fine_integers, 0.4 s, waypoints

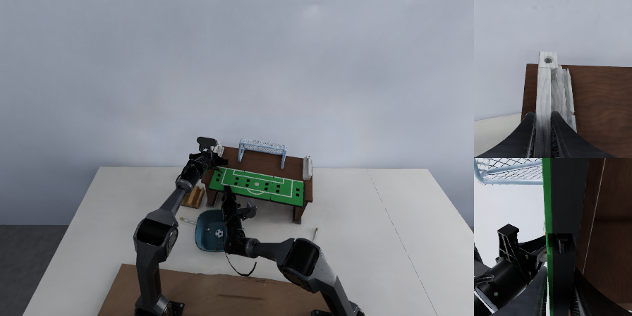R 409 97 222, 98 20 0, 0 0 -100, 14. L 570 176 246, 81 -11 -57, -14 -99 -1, 12. Camera -93 33 987, 66 4 -75, 7 -100 1
40902,9652,22209,-12983,10548,-10566,1398,57031,17602,24581,27336,-1945,14224,1179

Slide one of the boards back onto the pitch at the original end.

41111,9555,22208,-12986,10576,-10573,0,57042,17640,24629,27299,-1905,14324,0
